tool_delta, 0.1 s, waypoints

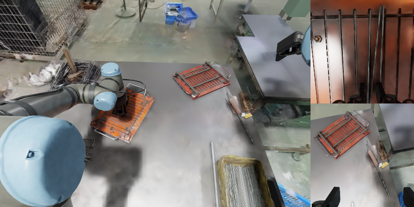R 394 283 362, 11 88 46, 97 0 -24, 88. L -177 735 483, 0 100 0, 41 0 91, 18. Camera 768, 0 80 60, 100 0 0

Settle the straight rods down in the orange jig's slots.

R500500500500500500500 L500500502500501500501
